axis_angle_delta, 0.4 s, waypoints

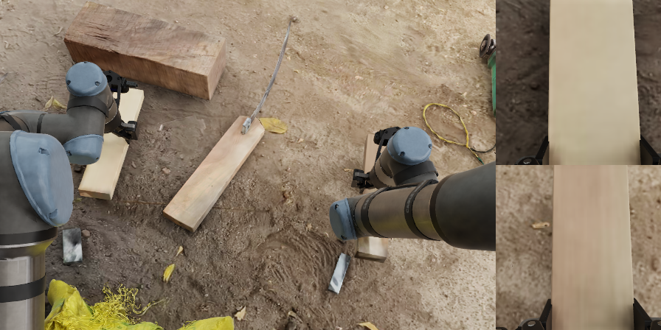R 601 -412 71, 23 -9 -97, -24 -97 4, 68. L 767 229 52, 23 -2 -97, -16 -99 -2, 75. Camera -18 -7 1160, 54 -8 -84, -4 -100 7

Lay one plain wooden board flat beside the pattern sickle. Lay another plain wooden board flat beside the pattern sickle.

right position: 1.0 15.0 -0.8; rotation: 0.05 -0.12 -0.99 12.4; gripper: 2.8
left position: -0.4 -11.4 0.4; rotation: -0.04 -0.08 -1.00 17.6; gripper: 3.4
